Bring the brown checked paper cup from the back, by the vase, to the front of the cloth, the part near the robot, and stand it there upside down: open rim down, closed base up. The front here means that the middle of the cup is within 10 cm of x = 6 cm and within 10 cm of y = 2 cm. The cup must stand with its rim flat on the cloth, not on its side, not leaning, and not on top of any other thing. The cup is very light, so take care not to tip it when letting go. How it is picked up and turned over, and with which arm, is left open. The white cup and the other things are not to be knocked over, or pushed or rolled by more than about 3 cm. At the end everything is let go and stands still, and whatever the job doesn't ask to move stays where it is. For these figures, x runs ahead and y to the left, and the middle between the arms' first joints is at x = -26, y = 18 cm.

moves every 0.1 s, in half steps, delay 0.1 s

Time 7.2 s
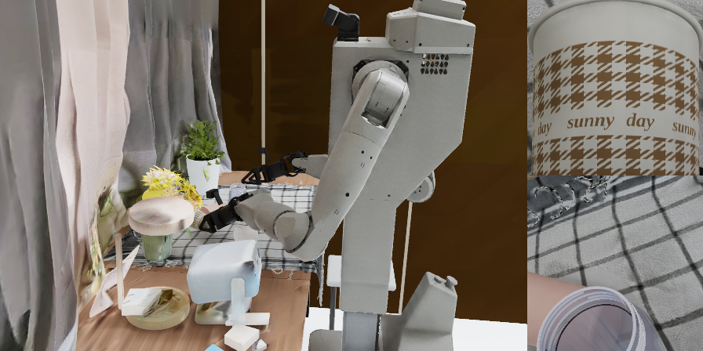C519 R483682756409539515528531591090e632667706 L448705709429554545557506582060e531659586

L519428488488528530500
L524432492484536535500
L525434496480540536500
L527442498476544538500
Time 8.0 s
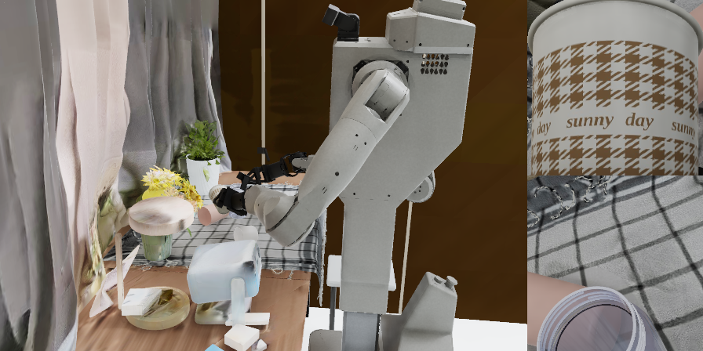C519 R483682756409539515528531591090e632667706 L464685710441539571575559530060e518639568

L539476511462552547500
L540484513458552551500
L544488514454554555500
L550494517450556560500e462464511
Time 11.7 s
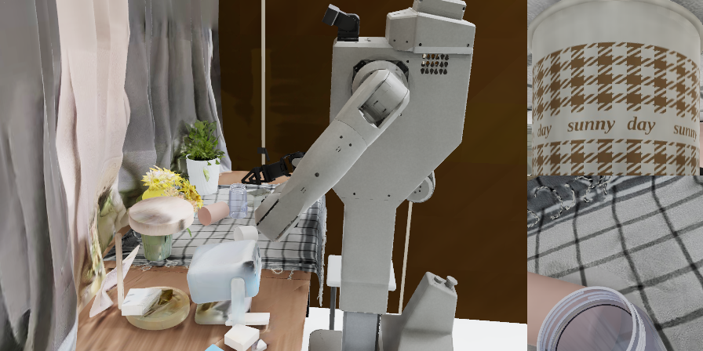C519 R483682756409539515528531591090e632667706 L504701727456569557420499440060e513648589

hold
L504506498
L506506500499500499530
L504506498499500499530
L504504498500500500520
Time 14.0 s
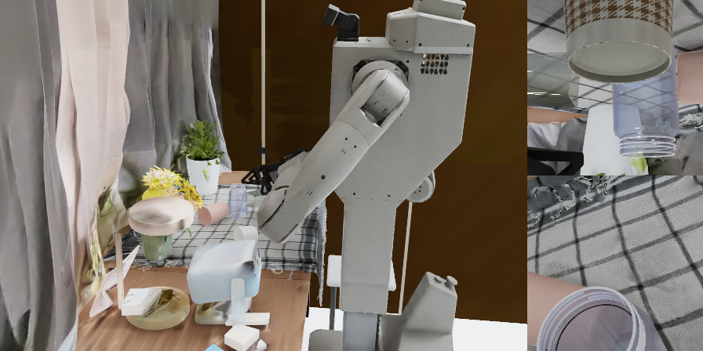C519 R483682756409539515528531591090e632667706 L507678724456570557420499440089e514647586

hold
hold
hold
hold
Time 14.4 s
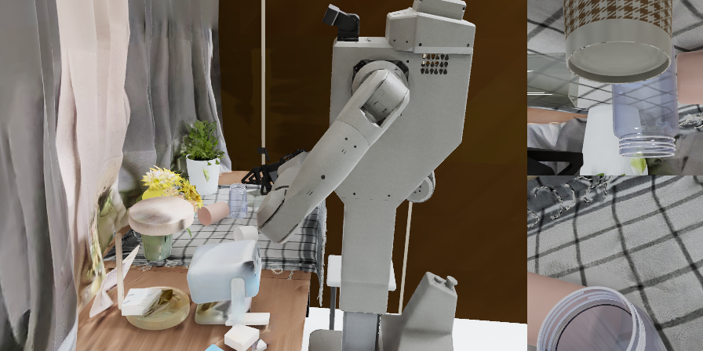C519 R483682756409539515528531591090e632667706 L507678724456570557420499440089e514647586

hold
hold
hold
hold
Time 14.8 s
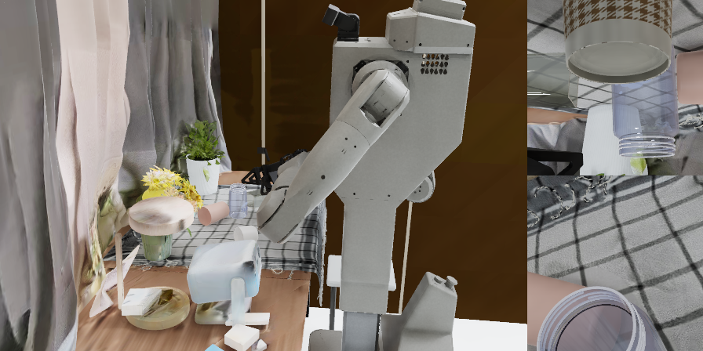C519 R483682756409539515528531591090e632667706 L507678724456570557420499440089e514647586

done
